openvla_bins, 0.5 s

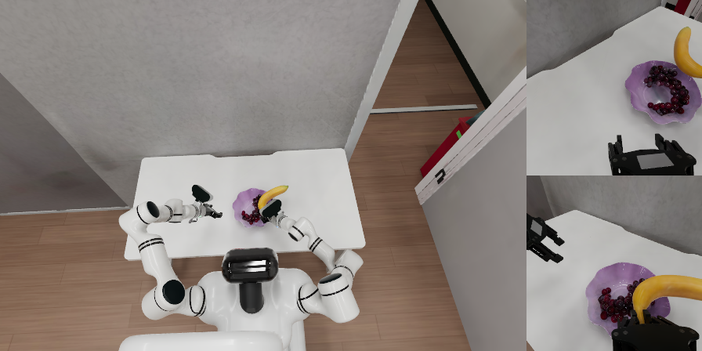R 8 180 1428, -39 -9 92, 78 -57 28, 13. L -231 168 1431, 31 8 95, 79 52 -31, 58. Camera 1468, -1 -50 -87

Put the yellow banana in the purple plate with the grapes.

83 136 125 99 124 66 0 128 128 128 128 128 128 243
